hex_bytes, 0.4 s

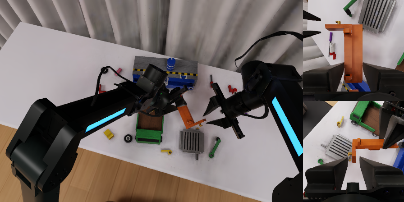R 177 602 195, -49 87 -7, -37 -13 92, 21. L 102 645 255, 70 71 10, -69 71 -17, 35. Camera 763, 0 92 39, 100 0 0

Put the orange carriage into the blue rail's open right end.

7F97F888880480F802C19800800800800800800FFF
